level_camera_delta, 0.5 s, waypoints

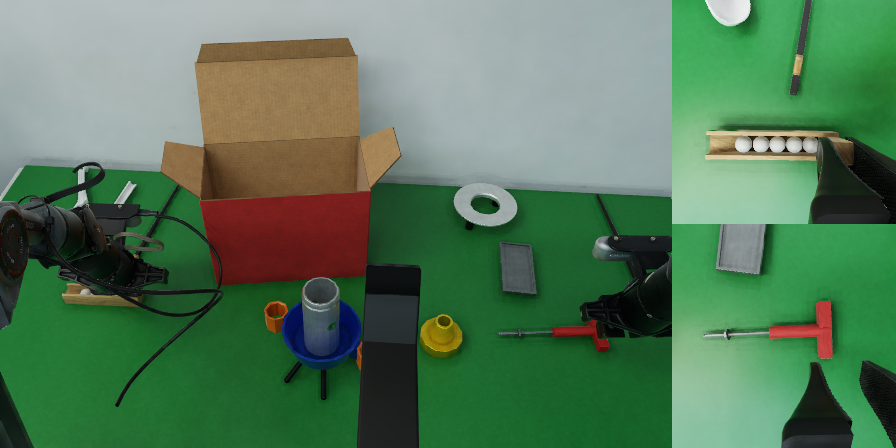R 377 679 489, 0 94 34, 100 0 2, 35. L -301 710 586, 2 90 43, 100 0 -6, 14. Camera 752, 0 70 71, 100 0 0

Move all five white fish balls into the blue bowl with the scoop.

R501495501501500499501 L502500501501500500487
